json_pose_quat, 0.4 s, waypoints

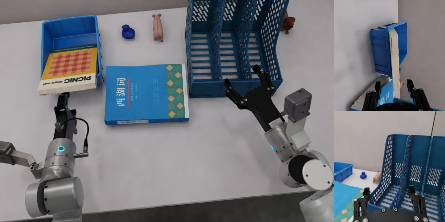R 537 -182 192, 94 32 8, 32 -95 6, 72. L 554 242 123, 92 3 -38, 38 1 92, 51. Camera 207 40 750, 43 -6 -90, -13 -99 0
{"right": {"position": [0.537, -0.182, 0.192], "rotation": [0.099, -0.665, -0.131, -0.728], "gripper": 0.072}, "left": {"position": [0.554, 0.242, 0.123], "rotation": [0.385, 0.578, 0.598, 0.399], "gripper": 0.051}}

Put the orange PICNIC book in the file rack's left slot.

{"left": {"position": [0.630, 0.253, 0.097], "rotation": [0.385, 0.574, 0.599, 0.403], "gripper": 0.050}}
